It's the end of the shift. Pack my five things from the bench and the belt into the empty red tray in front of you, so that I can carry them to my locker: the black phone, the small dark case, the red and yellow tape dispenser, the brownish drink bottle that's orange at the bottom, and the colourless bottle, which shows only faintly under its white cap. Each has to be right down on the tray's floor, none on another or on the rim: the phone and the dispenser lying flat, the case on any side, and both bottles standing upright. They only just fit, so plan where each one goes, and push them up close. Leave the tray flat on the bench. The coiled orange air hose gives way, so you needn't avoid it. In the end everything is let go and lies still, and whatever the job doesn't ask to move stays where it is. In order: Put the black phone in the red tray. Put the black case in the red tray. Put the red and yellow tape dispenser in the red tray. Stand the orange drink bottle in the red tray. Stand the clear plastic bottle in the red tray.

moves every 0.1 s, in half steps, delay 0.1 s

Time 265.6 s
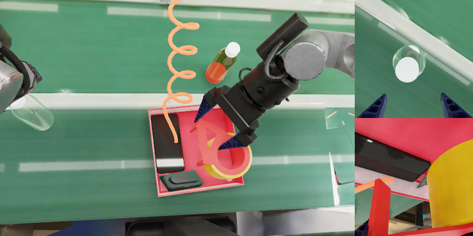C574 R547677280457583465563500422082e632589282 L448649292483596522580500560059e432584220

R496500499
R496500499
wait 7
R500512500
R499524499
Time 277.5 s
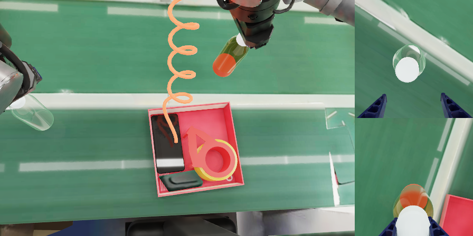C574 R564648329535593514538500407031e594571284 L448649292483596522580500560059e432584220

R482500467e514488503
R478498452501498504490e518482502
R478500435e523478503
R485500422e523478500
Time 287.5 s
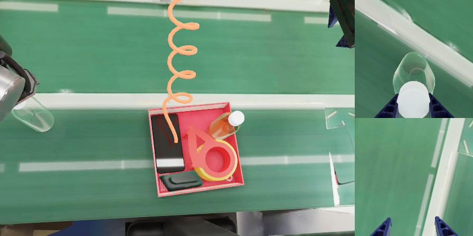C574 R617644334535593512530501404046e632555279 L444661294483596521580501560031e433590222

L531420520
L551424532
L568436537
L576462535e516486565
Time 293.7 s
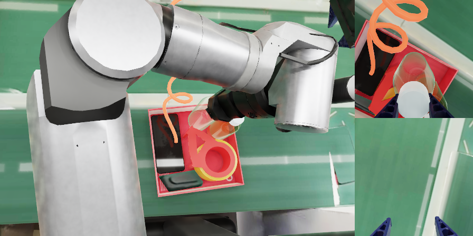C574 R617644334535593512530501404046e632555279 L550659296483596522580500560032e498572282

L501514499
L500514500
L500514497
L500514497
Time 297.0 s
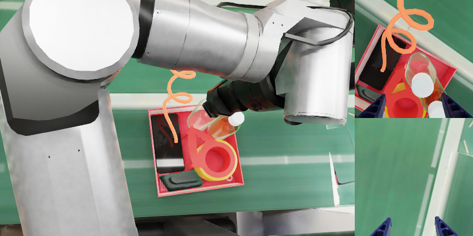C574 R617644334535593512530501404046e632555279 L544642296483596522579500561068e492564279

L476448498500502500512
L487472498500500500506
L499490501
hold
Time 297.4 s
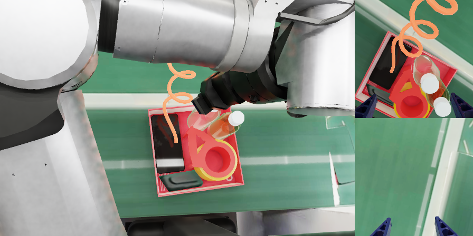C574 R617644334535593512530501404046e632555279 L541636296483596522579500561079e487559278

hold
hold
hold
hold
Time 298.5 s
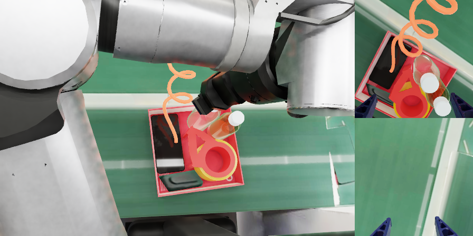C574 R617644334535593512530501404046e632555279 L541636296483596522579500561079e487559277

done
